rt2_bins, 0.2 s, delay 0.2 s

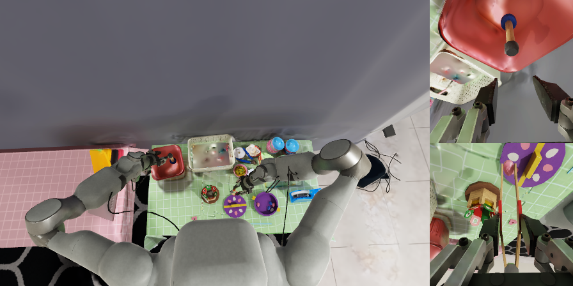R 305 -99 159, -17 48 -86, -94 -35 0, 27. L 508 260 205, 46 -32 -83, 57 82 0, 41. Camera 69 -4 1486, 36 0 -93, -4 -100 -1

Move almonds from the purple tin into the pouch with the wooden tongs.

0 130 144 131 129 129 129 215 128 128 128 128 128 128 149
